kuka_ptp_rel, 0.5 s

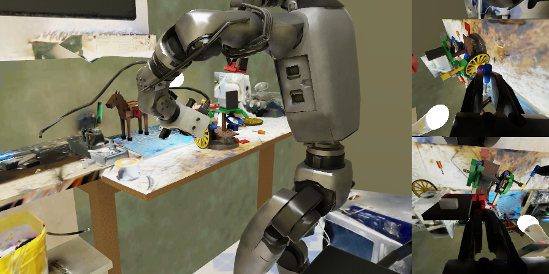R joints -124 -55 89 -12 19 -23 74, 232 -20 231, 7 12 -99, -4 99 11, 5. L joints -38 95 -64 5 74 -42 51, 192 187 81, 18 -80 -57, 7 59 -80, 12. Camera -363 749 302, 64 -71 -29, -74 -67 0

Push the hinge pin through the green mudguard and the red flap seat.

R: PTP_REL {A1 1.09, A2 10.15, A3 1.17, A4 8.70, A5 0.95, A6 3.79, A7 -0.24}
R: GRIP(0.0)
L: PTP_REL {A1 2.66, A2 0.14, A3 -1.03, A4 -0.61, A5 0.46, A6 3.02, A7 5.87}
L: GRIP(0.0)
